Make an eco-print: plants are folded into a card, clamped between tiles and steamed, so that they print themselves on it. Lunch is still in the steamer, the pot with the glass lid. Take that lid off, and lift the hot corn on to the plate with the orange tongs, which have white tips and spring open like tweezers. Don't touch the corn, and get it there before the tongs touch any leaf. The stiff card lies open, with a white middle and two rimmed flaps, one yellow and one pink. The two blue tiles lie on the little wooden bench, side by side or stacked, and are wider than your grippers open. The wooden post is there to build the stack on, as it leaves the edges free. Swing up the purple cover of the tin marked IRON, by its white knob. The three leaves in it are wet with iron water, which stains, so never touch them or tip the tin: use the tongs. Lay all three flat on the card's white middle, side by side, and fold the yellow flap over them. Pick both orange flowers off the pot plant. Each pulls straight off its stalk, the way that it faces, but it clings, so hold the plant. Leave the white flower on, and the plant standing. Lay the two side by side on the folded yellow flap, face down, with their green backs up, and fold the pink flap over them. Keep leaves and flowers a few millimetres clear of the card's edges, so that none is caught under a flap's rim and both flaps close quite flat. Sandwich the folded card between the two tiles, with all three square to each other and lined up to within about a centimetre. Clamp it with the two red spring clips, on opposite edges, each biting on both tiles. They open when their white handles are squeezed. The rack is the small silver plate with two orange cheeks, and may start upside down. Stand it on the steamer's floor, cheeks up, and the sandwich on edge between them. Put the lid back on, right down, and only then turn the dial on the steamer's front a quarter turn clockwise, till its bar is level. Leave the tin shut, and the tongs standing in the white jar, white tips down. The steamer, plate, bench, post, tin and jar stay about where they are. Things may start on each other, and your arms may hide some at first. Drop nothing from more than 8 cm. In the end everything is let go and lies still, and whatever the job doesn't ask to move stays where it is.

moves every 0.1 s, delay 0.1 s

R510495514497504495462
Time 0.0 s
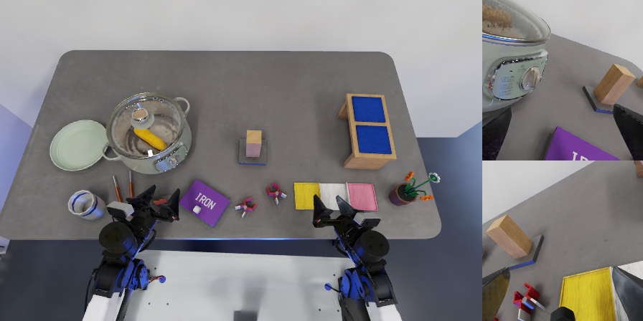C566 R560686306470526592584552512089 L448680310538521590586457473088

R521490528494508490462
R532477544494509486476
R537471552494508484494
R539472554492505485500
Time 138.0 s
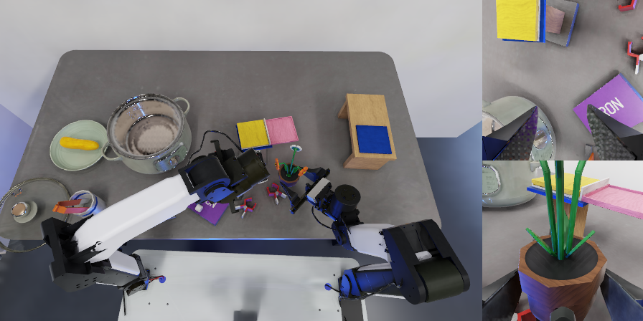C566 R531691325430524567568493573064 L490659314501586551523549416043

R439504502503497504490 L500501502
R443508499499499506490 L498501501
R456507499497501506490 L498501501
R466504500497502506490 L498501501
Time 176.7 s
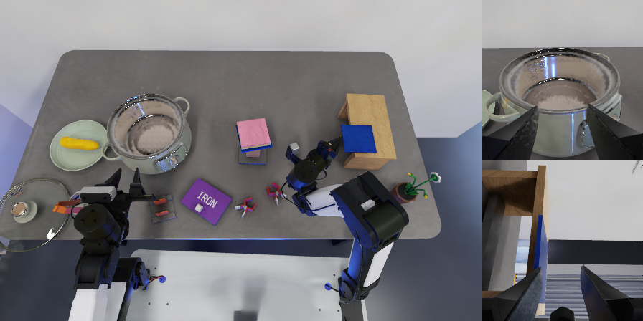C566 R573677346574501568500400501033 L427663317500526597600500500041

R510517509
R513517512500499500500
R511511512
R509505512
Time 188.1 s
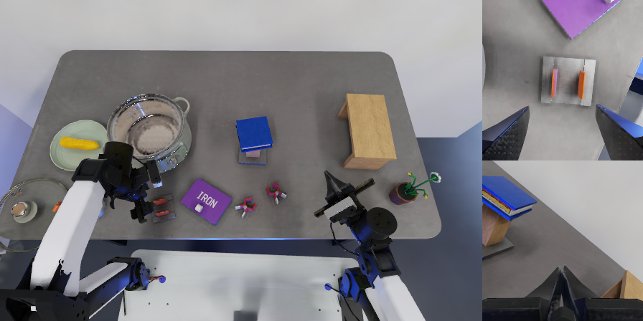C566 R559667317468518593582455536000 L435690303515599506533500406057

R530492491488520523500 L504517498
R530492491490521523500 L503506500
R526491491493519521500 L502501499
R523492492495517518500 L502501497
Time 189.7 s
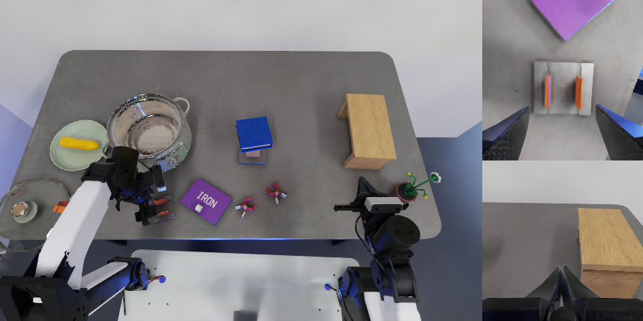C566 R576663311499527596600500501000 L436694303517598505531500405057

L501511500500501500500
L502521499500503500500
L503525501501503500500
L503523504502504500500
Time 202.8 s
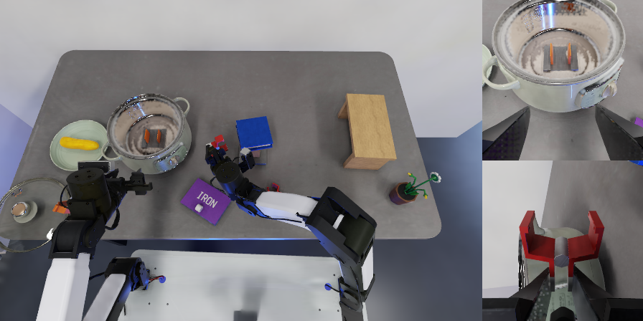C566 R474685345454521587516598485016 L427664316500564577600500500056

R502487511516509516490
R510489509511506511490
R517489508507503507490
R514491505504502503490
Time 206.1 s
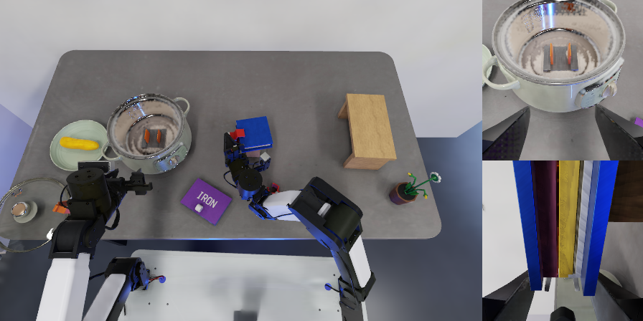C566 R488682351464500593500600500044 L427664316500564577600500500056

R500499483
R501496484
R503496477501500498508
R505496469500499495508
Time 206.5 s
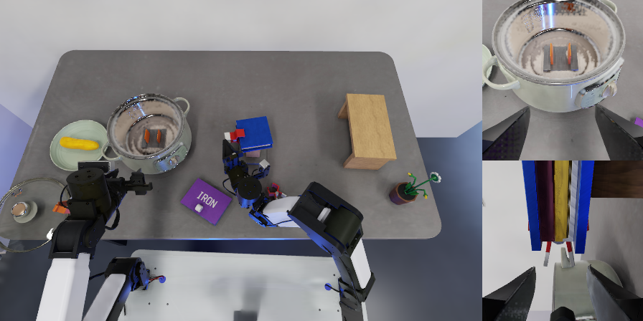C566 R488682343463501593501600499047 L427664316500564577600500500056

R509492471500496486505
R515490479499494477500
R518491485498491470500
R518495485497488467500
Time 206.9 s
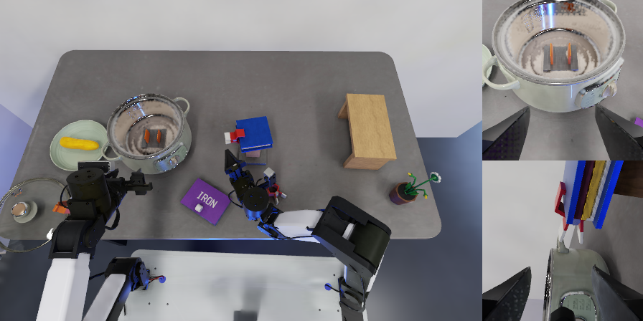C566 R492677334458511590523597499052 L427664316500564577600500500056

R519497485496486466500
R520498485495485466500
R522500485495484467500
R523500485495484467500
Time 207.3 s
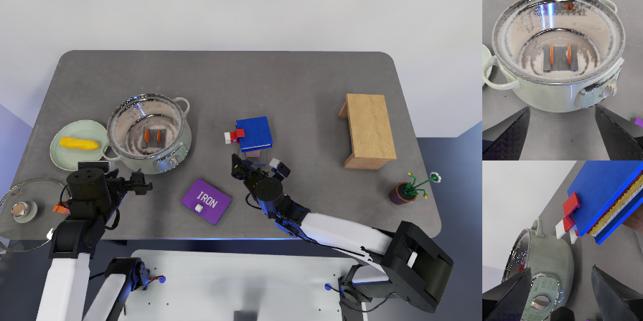C566 R498674329452532582555583499052 L427664316500564577600500500056

R525502483495483468500
R528504482495482469500
R532510481495480470500
R535514479496479471500
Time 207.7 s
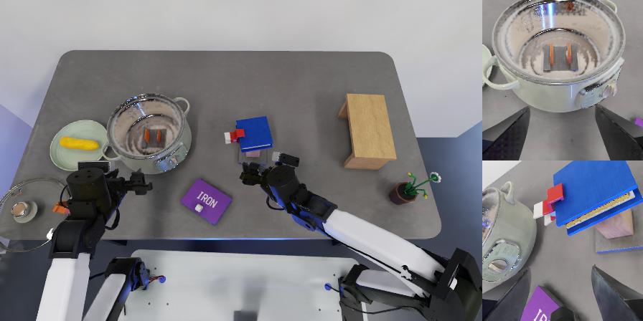C566 R508674323453557568582557508052 L427664316500564577600500500056

R536517478498478472500
R536517478499477474500
R535518478500476475500
R535520477500475475500
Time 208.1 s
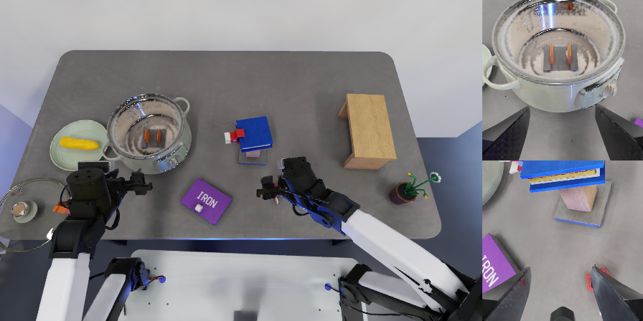C566 R523681314461577551591525533052 L427664316500564577600500500056

R530519479501477478500
R526517483501479482500
R518517488501483487500
R512518492500487491500
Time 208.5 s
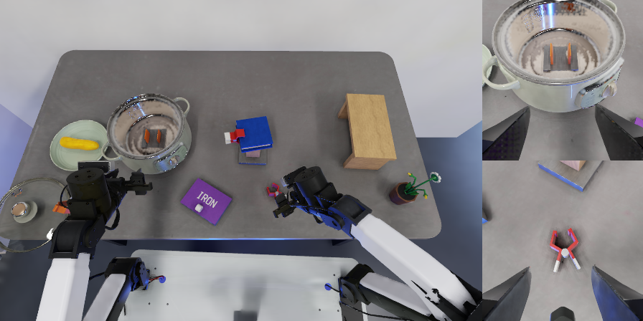C566 R532688308469585542585505553052 L427664316500564577600500500056

R503520499501492496500
R497523504501496499500
R495512505
R496500504
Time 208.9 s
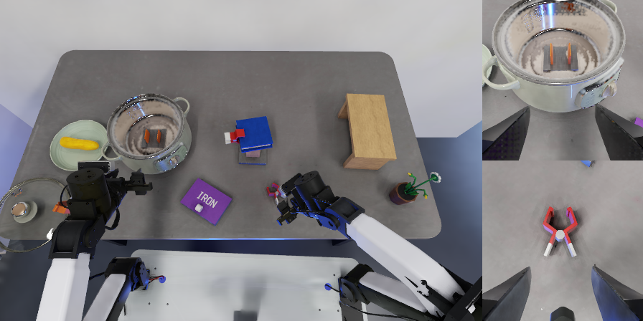C566 R534697307472588537579500561052 L427664316500564577600500500056

R498495503
R498496502
R498497501
R499498501
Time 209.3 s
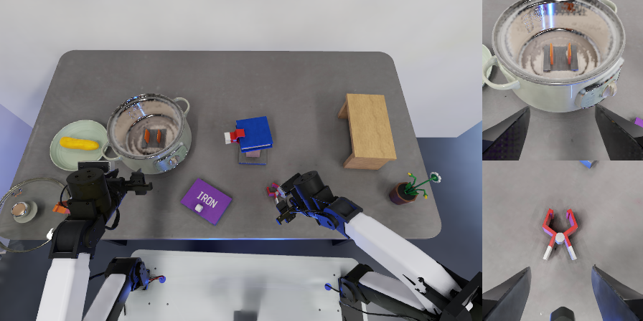C566 R534697307471588538579500561052 L427664316500564577600500500056

R499498501
hold
hold
R498510503
R495520505
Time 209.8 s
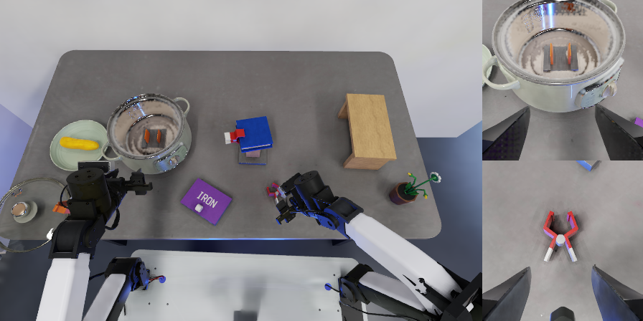C566 R533697308470587539579500561052 L427664316500564577600500500056

R494525506
R494523506
R494518506
R496515505
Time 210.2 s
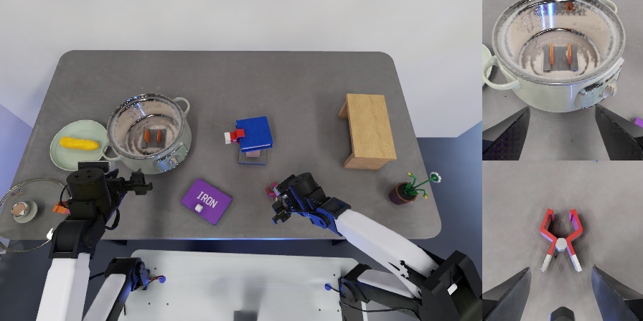C566 R531707310470588538579500561052 L427664316500564577600500500056

R497512504
R497512503
R499507501500500500460
R500503500500500500460
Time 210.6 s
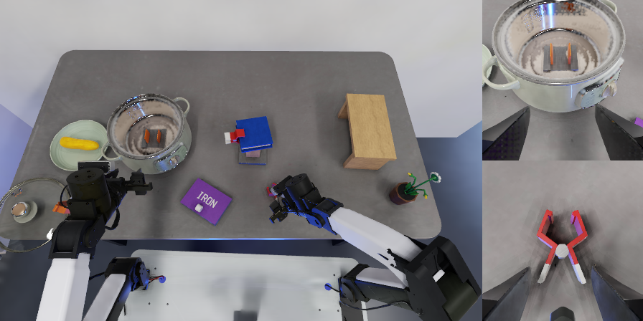C566 R530711311470587539579500561038 L427664316500564577600500500056

R500501500500500500462
R500501499500500500479
R501502499500500500485
R501502499500500500485
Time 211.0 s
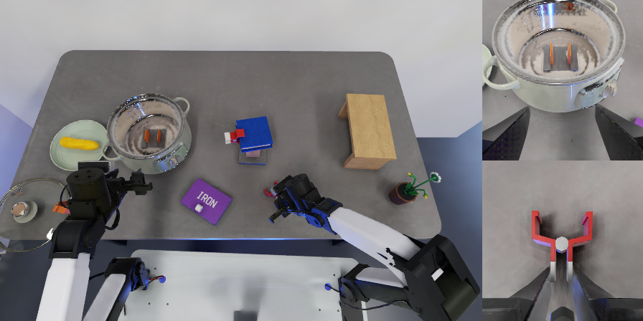C566 R530711311470587539579500561016 L427664316500564577600500500056

R501501499500500500485
hold
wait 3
R501495499
R500489499
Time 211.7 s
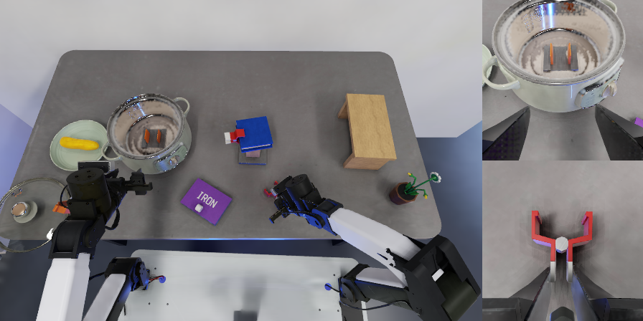C566 R530711311469587539579500561016 L427664316500564577600500500056

R500475503501499500490
R500463507503498500490
R507466519511492500490
R513474529518486498490
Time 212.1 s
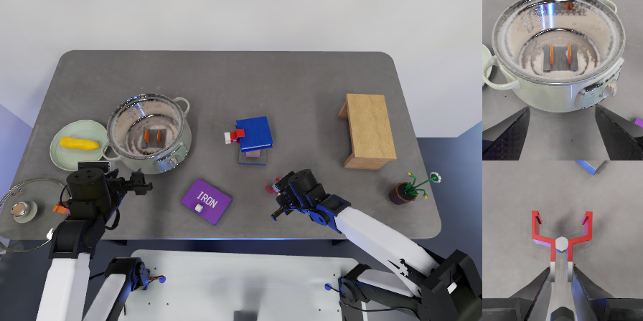C566 R531701312469586541578499563016 L427664316500564577600500500056

R514479536525481496490
R511480538529479496490
R508479538531480495490
R505476537532481494490
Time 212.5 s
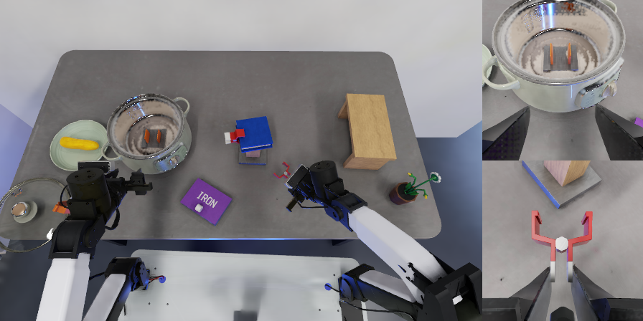C566 R539695326462572558560471574016 L427664316500564577600500500056

R502474535533482494490
R501473533533482493490
R500473531534483493490
R499473531534484492490
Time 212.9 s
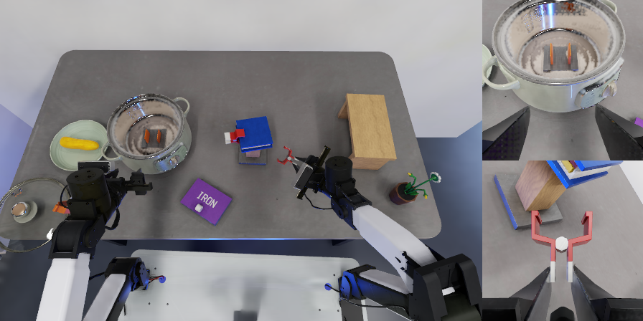C566 R541689336456554572542442570016 L427664316500564577600500500056

R497475530534485492490
R497475530534486491490
R496477529534486490490
R496476529535487490490
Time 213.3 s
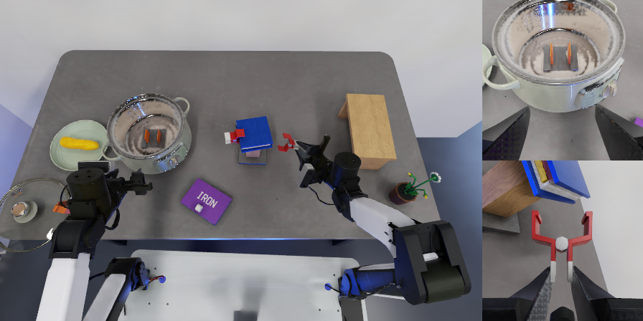C566 R541683347447530579522415548016 L427664316500564577600500500056

R495478527533488491490
R495480524531489491490
R495486518524491492490
R496491513520494493490
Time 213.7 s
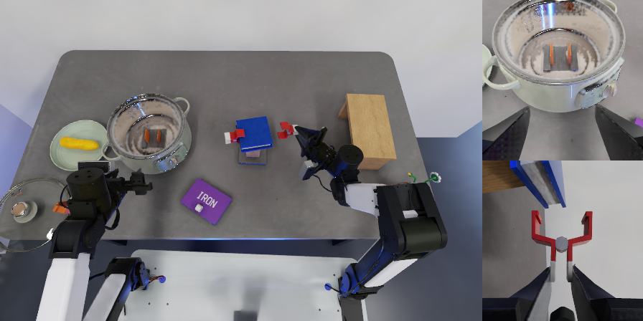C566 R540678358437507577504401512016 L427664316500564577600500500056

R494503507512496496490
R493514503506498498490
R494510500
R497501500
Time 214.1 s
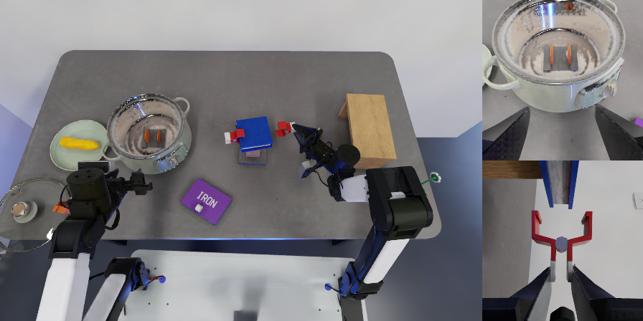C566 R539681360434503575499400502016 L427664316500564577600500500056

R499497501
hold
hold
R493499500
R485499498500499501490
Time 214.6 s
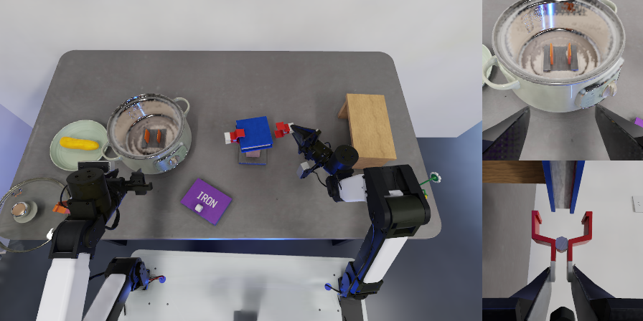C566 R538681360434502575499400501016 L427664316500564577600500500056

R483500498
R486500498
R488500499
R488500498
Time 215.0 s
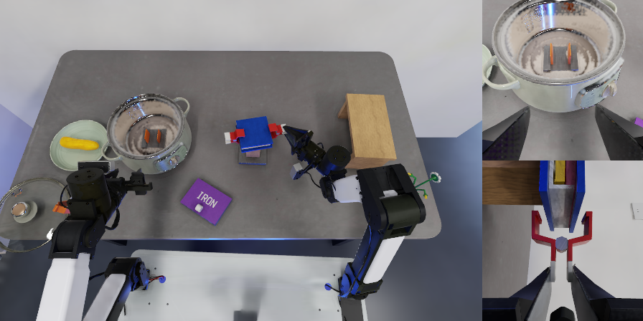C566 R531681358433501574499400501016 L427664316500564577600500500056

R493500499500501500529
R498500501500501500529
R501500501500501500521
hold
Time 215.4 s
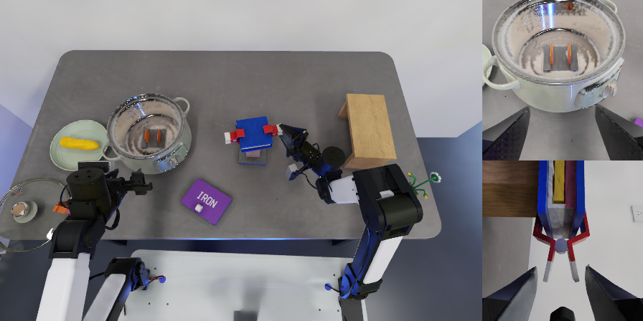C566 R529681358433501574499400501042 L427664316500564577600500500056

hold
hold
hold
hold
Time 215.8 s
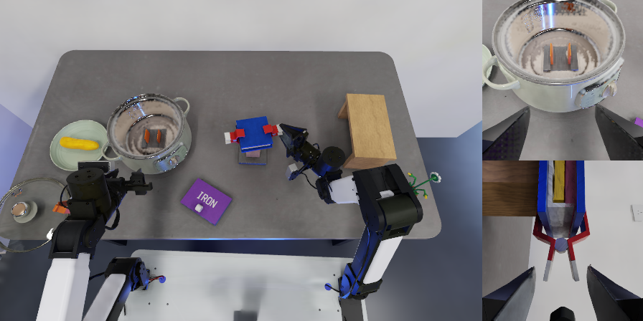C566 R529681358433501574499400501044 L427664316500564577600500500056

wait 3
R506501496 L509501502503507505493
R513501493 L518503504505514511493
R517500490 L525503506508520516500
R517499489 L527502507510522519500
R523498483499499502500 L530501507512523521500
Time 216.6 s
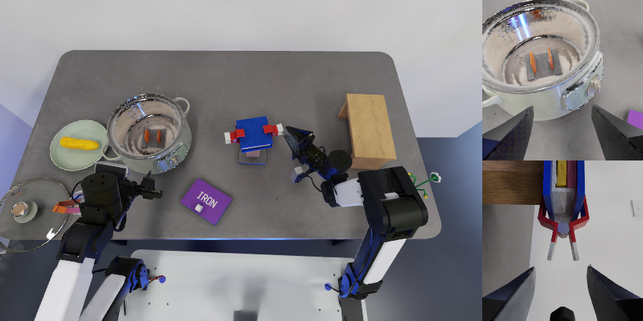C566 R534681356434502575499400501044 L435666317508559580597513481050

R529498479497500503500 L531501508513523522500
R528494476490504510500 L533501509515522522500
R524492475483508516500 L535500509517521521500
R522491476479512520500 L537500509518519521500
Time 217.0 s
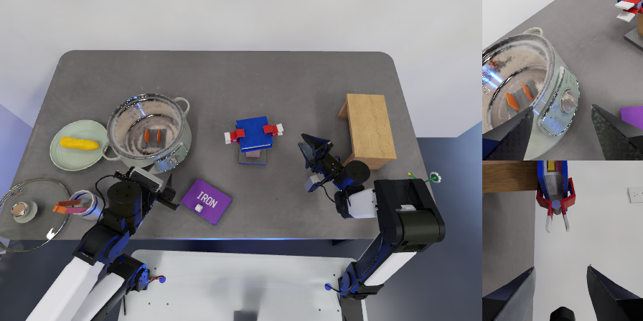C566 R545678346438502579510401510044 L450668319522548585577545455050

R522493479477514522500 L538500510519518521500
R522494479477515524500 L541500510521517521500
R522494479477515525500 L544500510522516521500
R522494479478516526500 L547499511524513521500
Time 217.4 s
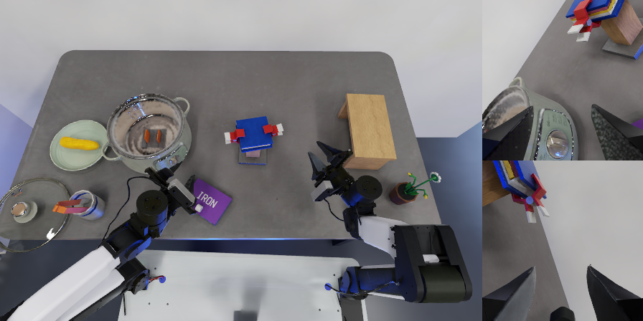C566 R553673337453507588541413528044 L467672321532534588549574454050

R522496478478516526500 L550498511525511521500
R522497478479516526500 L553497511526507521500
R522498477480517527500 L555497512527505520500
R523498476482517527500 L551496512525501518500
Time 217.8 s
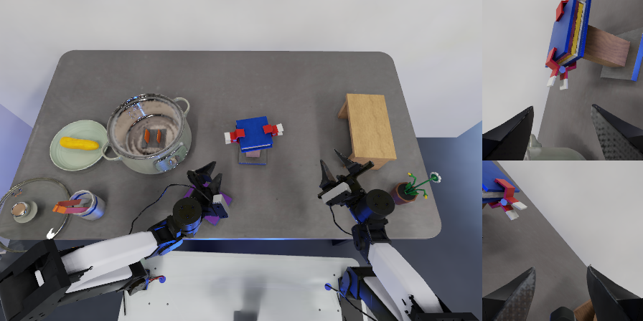C566 R560668329467511594568435532044 L486676323537520591521593471050

R523497476483518528500 L546495511522498515500
R523496476484518528500 L536497513516496512500
R523493476486519528500 L528502516512496510500
R521493478489518525500 L517504521506497506500
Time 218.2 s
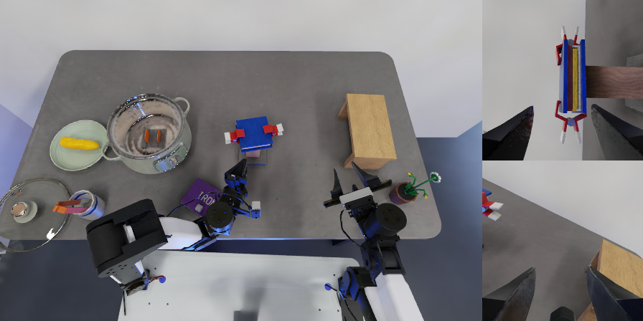C566 R570665319485521597594472520044 L505676329534502594502600497050

R519493480491517522500 L510507523502499503500
R514494484494513518500 L504505515
R511494487496510514500 L502505504
R506495492498506508500 L501504500
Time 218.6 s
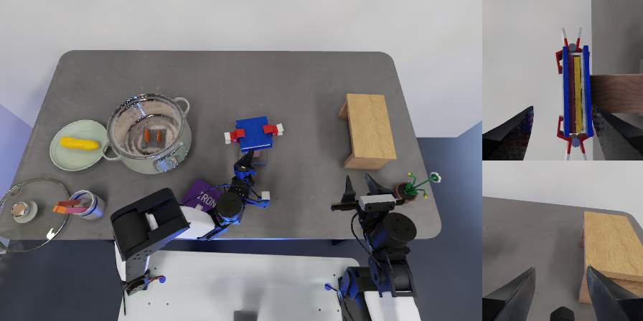C566 R575664312497527596600497504044 L508677335533500595501600500050

R503495496500503503500 L501504500
R501495499 L501504500
R500494500 L500504500
R500493500 L500504500
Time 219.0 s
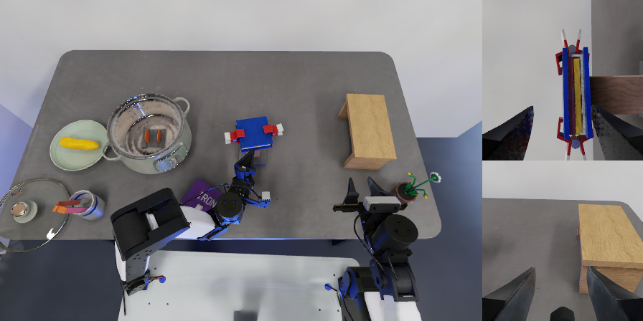C566 R576664311499529596600499501044 L508677335533501594500600499050

R500493500 L500503500
R500495500
R500497500
R500498500
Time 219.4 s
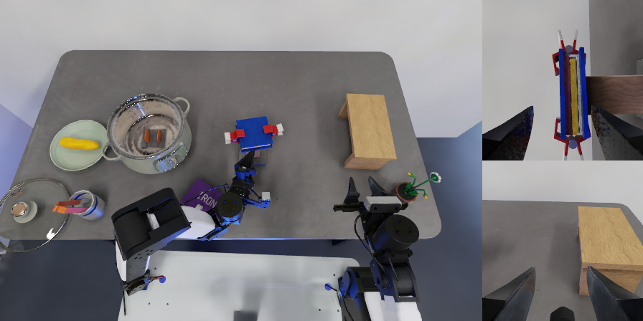C566 R576663311499528596600499501044 L508678335533501594500600499050

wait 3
L503504508
L506509517500499500500
L507507518
L506503516
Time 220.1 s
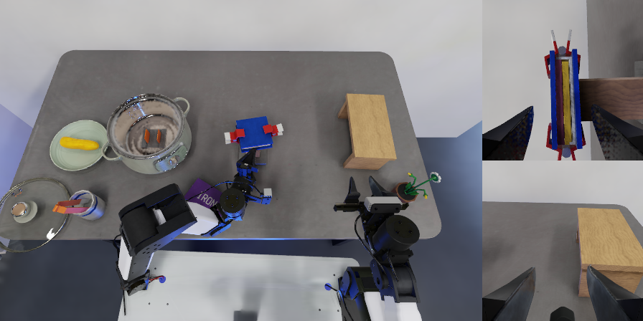C566 R576663311500527596600499501044 L510681339532501595499600499050

L505501513
L504501512
L504501511
L504500511
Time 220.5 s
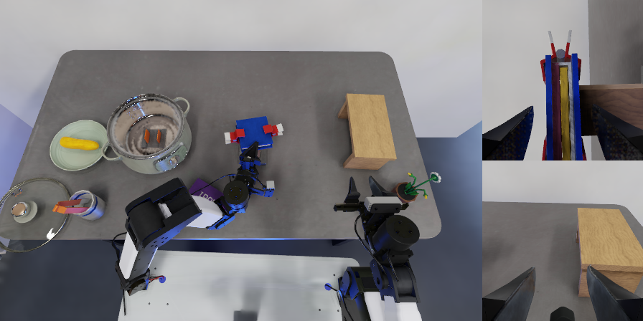C566 R576663311500527596600499501044 L511681344532501595500600499050

L502501507500500500460
L501501502500500500460
L501501500500500500464
L501500500500500500472
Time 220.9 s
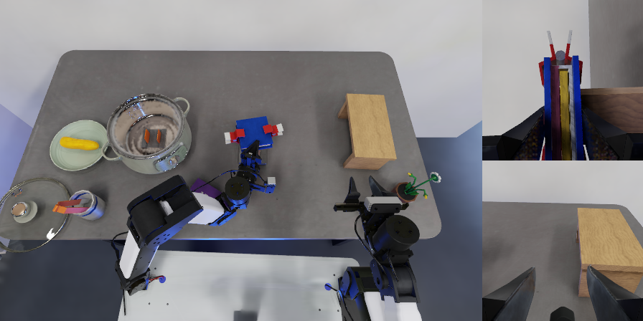C566 R576663311500527596600499501044 L512681346532501595499600499028

L501500500500500500472
L501500500500500500472
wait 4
L501493500
L501485500
L499474500
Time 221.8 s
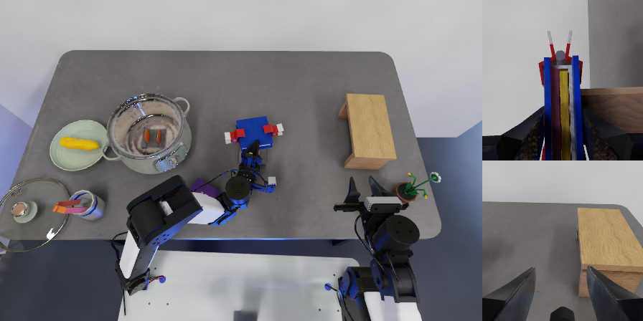C566 R576663311500527596600499501044 L512681346532502595498600498028

L498464500501500497490
L481456503498495488490
L465454506494491481490
L447459510490485475490
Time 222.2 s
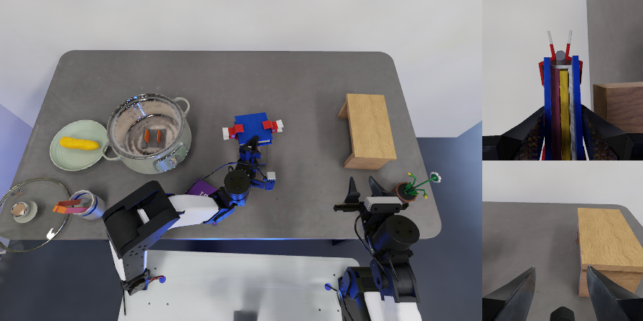C566 R576663311500527596600499501044 L509672346531507595500600492028

L439466511488482473490
L436470511487481472490
L437470510487481472490
L437469510487481472490
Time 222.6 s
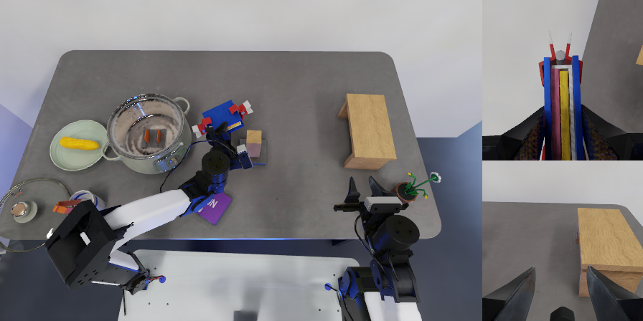C566 R576663311500527596600499501044 L483661351511523597535590475028

L439469509487482472490
L441473509487482474490
L444476508486482475490
L450481507485482475490
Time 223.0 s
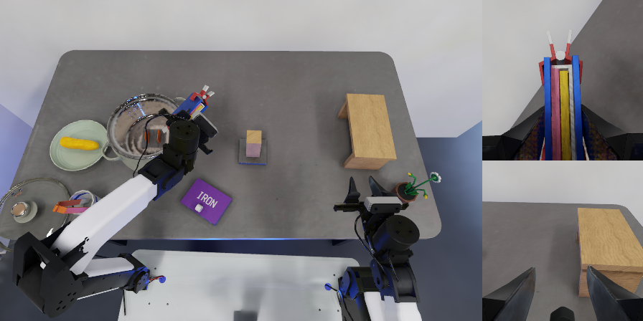C566 R576663311500527596600499501044 L461655356498544590566568468028

L453483506485482476490
L458488506485482477490
L461492505485482478490
L465495505485482479490
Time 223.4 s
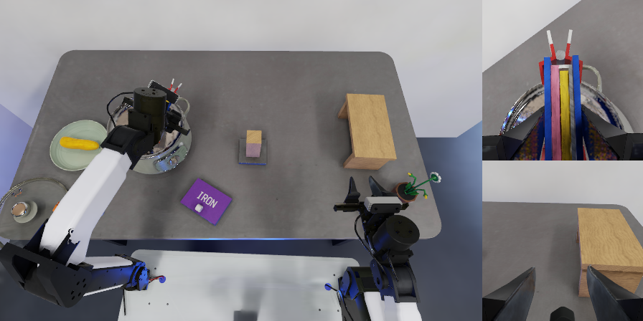C566 R576663311500527596600499501044 L445653359494564577586543471028

L467495505485481479490
L470496504487482481490
L473498503489482482490
L479499503492486485490
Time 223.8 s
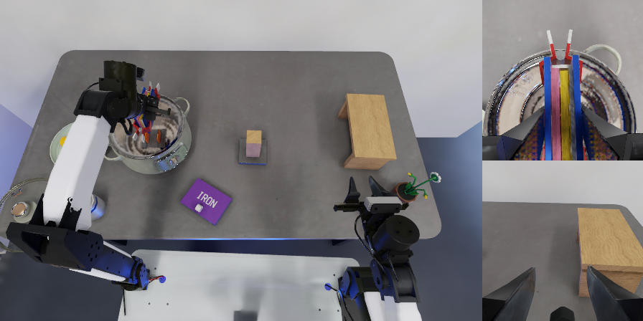C566 R576663311500527596600499501044 L433654360496582557598514487028

L484499504494488488490
L491507503498493493490
L495516503501496496490
L498520504503498499490
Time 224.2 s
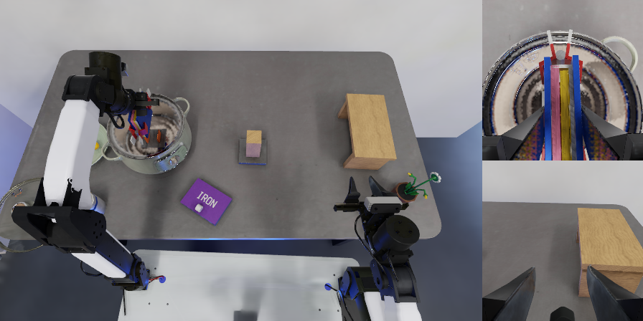C566 R576663311500527596600499501044 L427660360499589546600501500028

L498515508505499500490
L498512509507500501490
L498513509507500501490
L498503508506500501490
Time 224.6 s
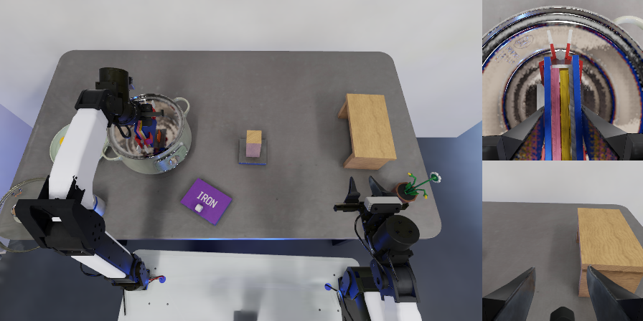C566 R576663311500527596600499501044 L427673360500590544600499501028

L498493508506500501490
L498488508506500501490
L498489507506500501490
L498489506505500501490
